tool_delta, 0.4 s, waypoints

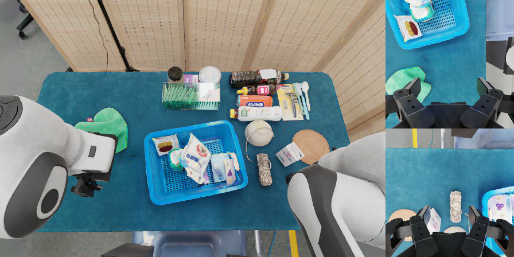R 321 625 80, 0 100 -1, -100 0 0, 60. L -231 558 106, 2 100 0, -8 0 -100, 85. Camera 875, 1 93 37, 100 -1 0

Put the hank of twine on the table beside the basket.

R501500499500499500499
